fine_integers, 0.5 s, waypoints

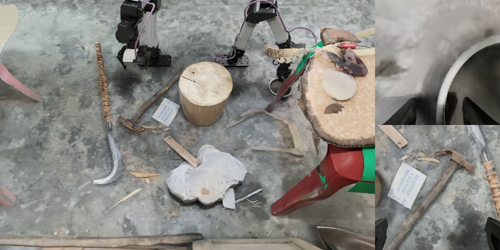R 269 -272 309, 47 1 -88, -2 -100 -2, 90. L 121 529 22, 41 23 -88, 82 -52 25, 42. Camera 1056 -48 1297, -45 1 -89, 0 100 1
26859,-27178,30893,-30282,322,-7600,8960,12081,52923,2181,26229,15335,7522,4174

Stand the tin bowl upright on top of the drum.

26861,-27178,30896,-30281,322,-7602,8960,11908,53263,2190,26335,15549,7457,0
